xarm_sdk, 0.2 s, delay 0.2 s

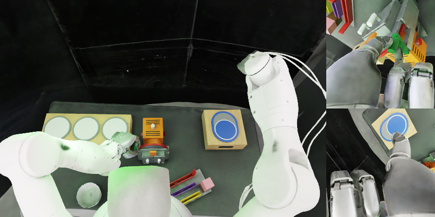R 585 -385 490, 10 -53 -84, -98 -17 -1, 95, tips -62 -42 198, -64 -157 197, -26 -78 97, -6 -80 91, 13 -87 80. L 392 71 192, 1 -26 -97, 100 6 0, 12, tips -41 86 191, -42 106 192, -25 78 97, -4 81 92, 15 85 82. Camera 48 -43 1220, 48 0 -88, 4 -100 2
right.set_servo_cartesian([585.1, -384.5, 489.6, -179.4, -32.5, -80.3])
right.set_gripper_position(850)
right.move_thumb(-62.4, -42.1, 198.2)
right.move_index(-63.7, -157.0, 196.7)
right.move_middle(-25.6, -77.5, 96.6)
right.move_ring(-5.6, -80.4, 90.5)
right.move_little(12.9, -86.5, 80.4)
left.set_servo_cartesian([392.0, 70.9, 191.9, -179.8, 15.2, 93.6])
left.set_gripper_position(110)
left.move_thumb(-40.9, 85.5, 191.4)
left.move_index(-41.9, 105.9, 191.8)
left.move_middle(-24.7, 78.4, 97.3)
left.move_ring(-3.8, 80.6, 92.5)
left.move_little(14.8, 85.5, 81.8)

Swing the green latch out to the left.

right.set_servo_cartesian([585.1, -384.6, 489.5, -179.4, -32.5, -80.3])
left.set_servo_cartesian([398.4, 88.7, 191.9, -179.9, 15.2, 93.8])
left.set_gripper_position(0)
